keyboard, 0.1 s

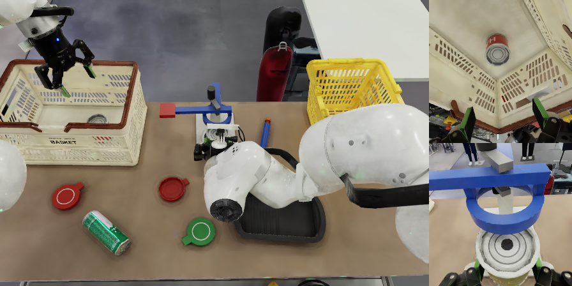R 22 797 555, -4 50 86, 100 0 4, 68. L -355 632 618, 27 94 -19, 54 2 84, 88. Camera 864, 1 82 57, 100 -2 0

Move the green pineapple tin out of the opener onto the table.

R> d7 s15 e1 x40 L> a4 f6 s1 q6 l2 x1
